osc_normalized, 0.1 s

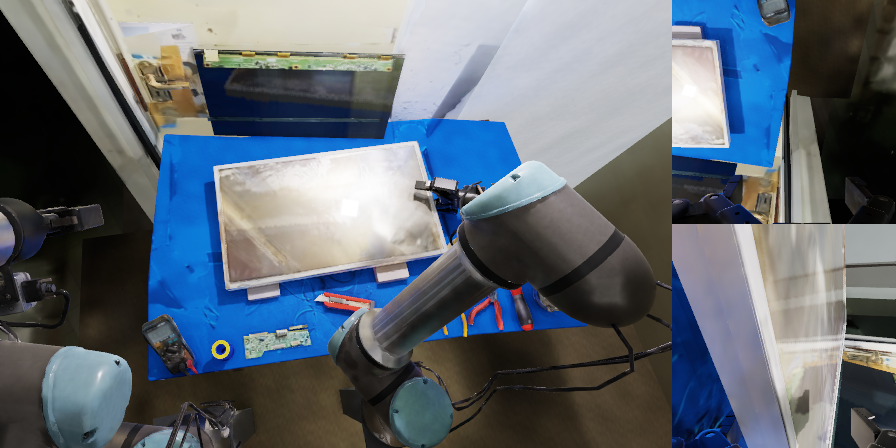R 491 -388 63, 45 82 -36, 10 35 93, 88. L 369 290 419, 49 1 -87, -2 100 0, 87. Camera 82 -8 983, 36 -15 -92, -19 -98 9

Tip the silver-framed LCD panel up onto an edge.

[-0.009, 0.004, 0.020, -0.015, -0.027, 0.017, -1.00, 0.000, 0.000, 0.000, 0.000, 0.000, 0.000, -0.99]
